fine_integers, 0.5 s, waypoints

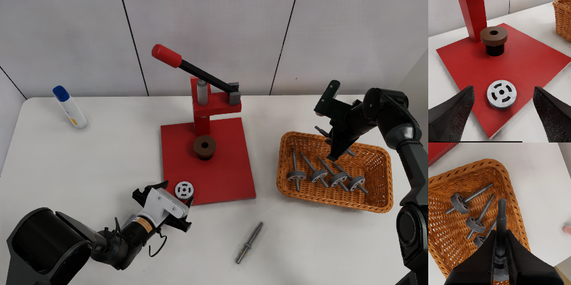R 413 -300 172, 20 12 -97, 84 -53 11, 10. L 309 91 78, 74 -49 -46, -56 -83 0, 74. Camera 6 5 927, 47 -1 -88, -2 -100 0
41322,-29988,17167,-27091,-15249,-3708,1014,30881,9137,7793,23469,-7131,14323,7437

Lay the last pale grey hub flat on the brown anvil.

41545,-30082,13219,-27814,-15526,-1201,0,33232,7921,5546,23556,-7021,14339,7552
